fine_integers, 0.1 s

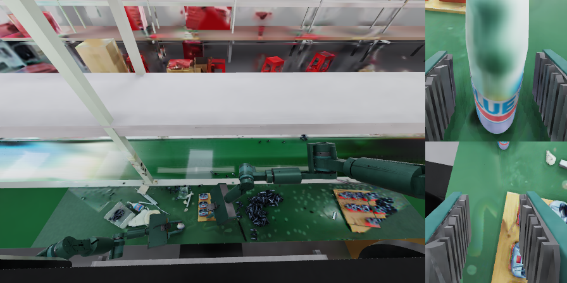R 249 8 213, -11 49 -86, 98 21 0, 25. L 226 181 30, 19 -89 -43, -98 -21 1, 40. Base. Camera 60 0 983, 64 -2 -76, -2 -100 1
24861,829,21254,-16937,-20936,-4533,2478,22647,18054,2956,17136,-13763,10812,3957,0,0,0

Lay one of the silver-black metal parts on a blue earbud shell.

24865,826,21245,-16933,-20943,-4535,2506,22647,18054,2956,17129,-13759,10815,4010,-2,13,0
